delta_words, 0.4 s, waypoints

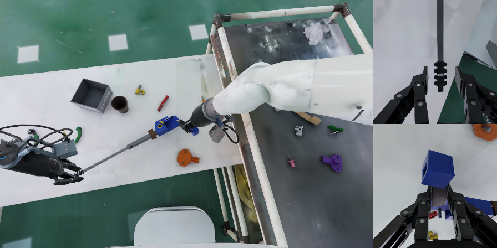R 37 732 238, -30 95 9, -63 -12 -76, 23. L -371 737 37, 27 95 -15, 49 -27 -83, 39. Camera 809, 5 95 32, 100 -5 0

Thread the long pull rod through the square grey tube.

R right 0 tipaway 0 close 23 L up 1 away 1 tipaway 0 close 12
